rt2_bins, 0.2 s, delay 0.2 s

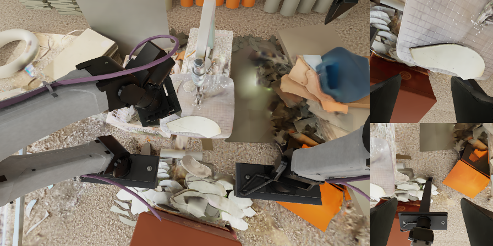R 272 -274 817, 46 2 -89, -2 -100 -3, 85. L 148 100 578, 33 -14 -93, 35 -90 26, 67. Camera -75 0 1073, 38 9 -92, 9 -99 -5

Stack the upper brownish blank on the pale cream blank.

0 128 128 128 128 128 128 3 105 113 122 142 114 81 51
